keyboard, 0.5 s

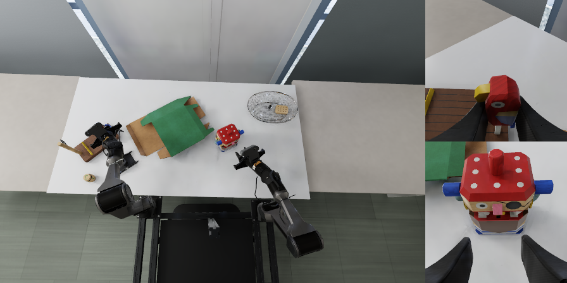R 172 935 263, -39 65 66, 87 2 50, 45. L -520 915 370, -60 49 63, 71 -3 70, 26. Camera 1108, 3 95 32, 100 -3 0

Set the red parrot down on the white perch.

R> x1 L> a5 f2 w6 x11
